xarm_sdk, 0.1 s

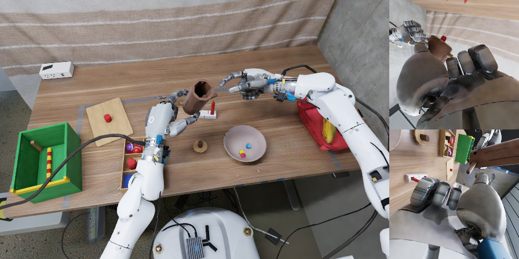R 578 -118 266, -31 94 -17, -85 -19 49, 50, tips -54 -133 235, -52 -195 236, -20 -142 134, 1 -143 131, 21 -149 124. L 529 12 265, 50 -76 -42, 85 33 41, 57, tips -71 133 220, -72 204 221, -32 149 122, -11 150 120, 9 156 113. Camera 68 86 850, 53 -10 -84, -18 -98 0
right.set_servo_cartesian([577.5, -117.6, 265.5, 109.3, 58.4, -145.2])
right.set_gripper_position(446)
right.move_thumb(-54.1, -132.8, 234.9)
right.move_index(-51.7, -194.7, 235.8)
right.move_middle(-20.0, -142.5, 134.4)
right.move_ring(1.2, -142.8, 131.1)
right.move_little(20.7, -148.9, 123.7)
left.set_servo_cartesian([529.2, 12.5, 264.6, 135.7, 53.7, 72.8])
left.set_gripper_position(512)
left.move_thumb(-70.9, 133.2, 220.5)
left.move_index(-72.5, 204.2, 220.5)
left.move_middle(-31.7, 149.0, 122.4)
left.move_ring(-10.6, 150.4, 119.7)
left.move_little(9.2, 156.4, 112.7)

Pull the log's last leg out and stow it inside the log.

right.set_servo_cartesian([582.2, -111.7, 266.5, 97.3, 56.0, -154.7])
right.set_gripper_position(439)
right.move_ring(1.1, -142.9, 131.0)
left.set_servo_cartesian([528.6, 12.0, 263.4, 135.9, 53.7, 72.9])
left.set_gripper_position(125)
left.move_thumb(-71.0, 133.1, 220.5)
left.move_index(-72.4, 204.0, 220.5)
left.move_little(9.1, 156.5, 112.5)
